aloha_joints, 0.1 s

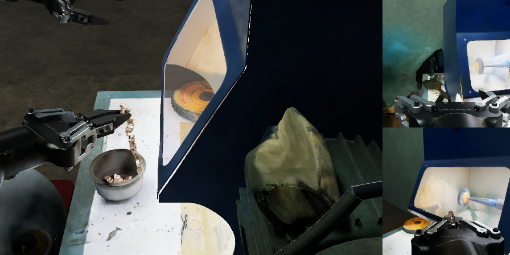R joints -88 28 0 120 29 21 6, 338 -87 201, 73 67 -16, 68 -73 0, 7. L joints 123 -80 -35 -134 -8 -7 3, 305 212 220, 96 -13 -24, -14 -99 -1, 103. Camera 413 -590 546, 2 81 -59, 100 -3 0
[2.147, -1.388, -0.610, -2.334, -0.147, -0.123, 0.059, 1.00, -1.533, 0.490, -0.006, 2.100, 0.512, 0.368, 0.106, 0.07]

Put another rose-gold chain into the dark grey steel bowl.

[2.147, -1.388, -0.610, -2.334, -0.147, -0.123, 0.059, 1.00, -1.522, 0.425, 0.006, 2.198, 0.541, 0.295, 0.066, 0.00]
